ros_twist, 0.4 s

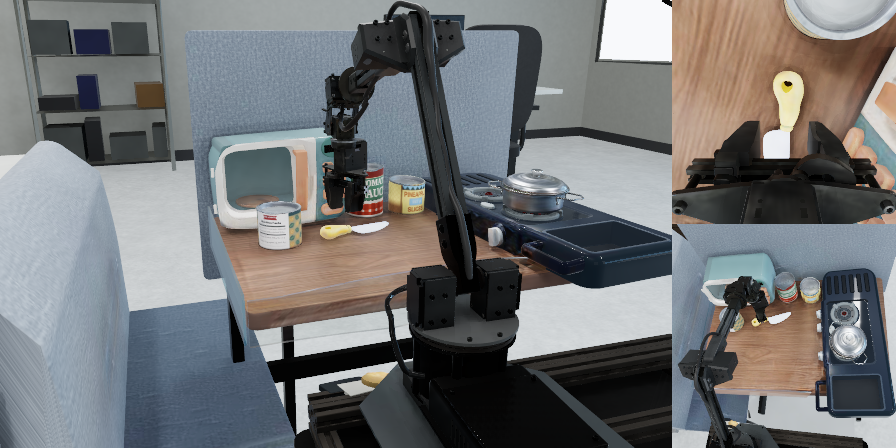R 400 4 50, -1 -1 -100, 91 41 -2, 39. Camera -432 226 290, 92 -23 -30, -24 -97 0

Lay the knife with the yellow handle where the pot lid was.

twist: {linear: {x: -0.001, y: 0.004, z: -0.006}, angular: {x: 0.00, y: 0.00, z: 0.00}}
gripper: {position: 0.039}
